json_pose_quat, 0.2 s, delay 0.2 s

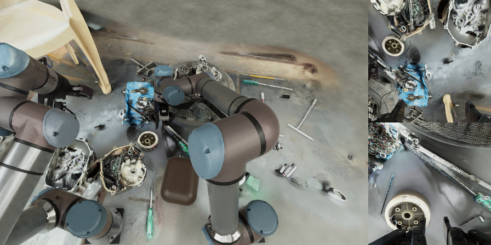R 437 85 122, -31 10 -95, -32 -95 0, 28. L 373 356 428, 46 -2 -89, 1 100 -1, 88. Camera -112 -13 980, 56 -2 -83, -1 -100 2
{"right": {"position": [0.437, 0.085, 0.122], "rotation": [0.026, -0.973, 0.162, 0.163], "gripper": 0.028}, "left": {"position": [0.373, 0.356, 0.428], "rotation": [0.238, 0.005, 0.971, -0.007], "gripper": 0.088}}

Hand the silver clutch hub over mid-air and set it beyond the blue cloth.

{"right": {"position": [0.403, 0.114, 0.102], "rotation": [0.023, -0.975, 0.137, 0.172]}}
